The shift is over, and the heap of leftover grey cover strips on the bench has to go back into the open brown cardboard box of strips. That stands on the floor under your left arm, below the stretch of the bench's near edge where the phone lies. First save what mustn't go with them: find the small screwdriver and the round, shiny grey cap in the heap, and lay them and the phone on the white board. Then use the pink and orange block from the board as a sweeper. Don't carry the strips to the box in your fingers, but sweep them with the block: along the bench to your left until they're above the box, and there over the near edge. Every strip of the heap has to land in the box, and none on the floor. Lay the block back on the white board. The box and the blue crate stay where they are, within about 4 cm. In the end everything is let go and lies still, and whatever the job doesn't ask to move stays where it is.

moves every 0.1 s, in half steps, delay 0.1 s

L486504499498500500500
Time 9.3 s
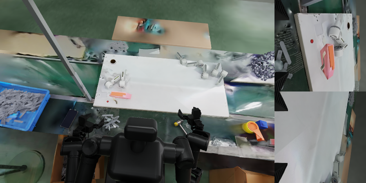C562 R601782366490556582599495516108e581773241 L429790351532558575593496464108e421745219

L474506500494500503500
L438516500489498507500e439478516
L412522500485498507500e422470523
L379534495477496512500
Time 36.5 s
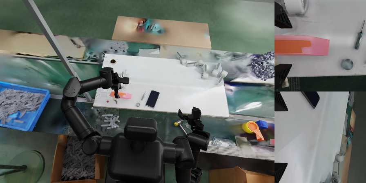C562 R601782366490556582599495516108e581773241 L466794401510600499491500400081e408698345

hold
L502510500
L504524498
L504542498
L506550495500498498500
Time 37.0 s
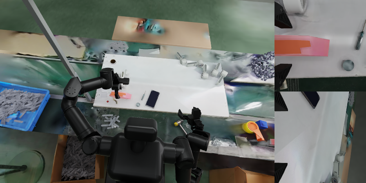C562 R601782366490556582599495516108e581773241 L467797401510600499491500400081e408699346

L504542496
L504530496
L502514500500500500460
L502504500500500500460
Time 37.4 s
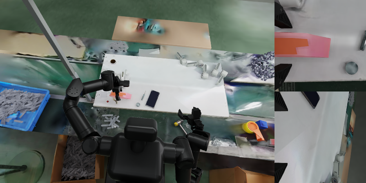C562 R601782366490556582599495516108e581773241 L467804400510599499492500400078e409703347

L502500502500500500461
L502500500500500500480
L500500500500500500487
L500502500500500500487
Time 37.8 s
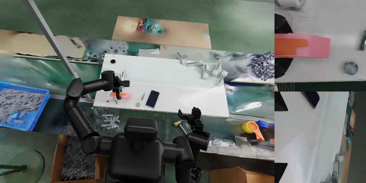C562 R601782366490556582599495516108e581773241 L467804400510599499492500400049e409703347

L500502498500500500487
L500492500
L500482500
L500460500
L500446500
L502452502
L502466502
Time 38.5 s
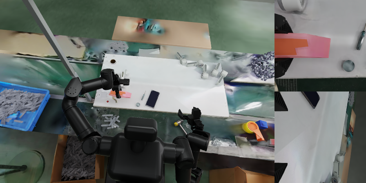C562 R601782366490556582599495516108e581773241 L467797400510600499492500400049e408700346

L502484500
L502494500
hold
hold
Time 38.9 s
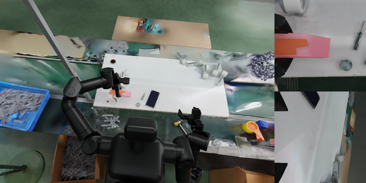C562 R601782366490556582599495516108e581773241 L467794401510599500492500400049e408698345

L503498492500496500490
L505498486500490500490
L508498473500480500490
L510498461500468500490
L517500444500460498490
